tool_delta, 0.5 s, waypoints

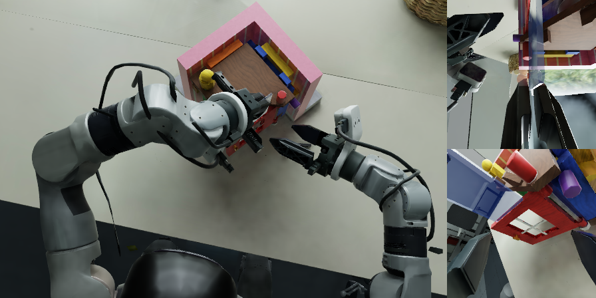R 107 777 227, -81 27 52, 53 72 45, 82. L 58 683 253, 55 69 47, -63 -3 78, 4. Camera 936, 0 97 25, 100 0 0

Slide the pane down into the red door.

R500500500500500500501 L498500498501500499496
